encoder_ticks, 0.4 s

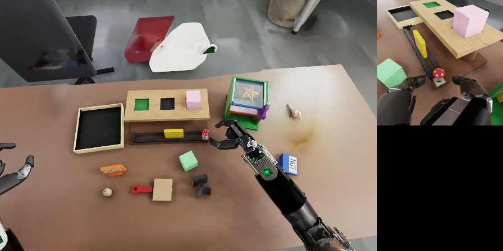R joints -28 -27 15 -102 -2 41 0, 405 -147 75, 48 72 -51, 83 -55 1, 43, tips 15 15 150, 1 79 146, -6 34 79, -21 38 75, -39 42 75. L joints -12 26 38 -116 -24 13 -30, 348 380 203, 82 -39 -42, 56 69 46, 38, tips -45 14 140, -33 74 137, -20 31 71, -5 35 68, 12 40 69. Camera 134 -23 667, 46 -6 -89, -12 -99 0
1726,1739,2224,889,2027,2514,2053,43,15,15,150,1,79,146,-6,34,79,-21,38,75,-39,42,75,1913,2343,2479,728,1781,2193,1705,38,-45,14,140,-33,74,137,-20,31,71,-5,35,68,12,40,69

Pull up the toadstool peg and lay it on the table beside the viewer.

1737,1745,2240,904,2010,2493,2012,40,15,15,150,1,79,146,-6,34,79,-21,38,75,-39,42,75,1913,2343,2479,728,1781,2193,1705,38,-45,13,140,-33,75,137,-20,31,71,-5,35,68,12,40,69
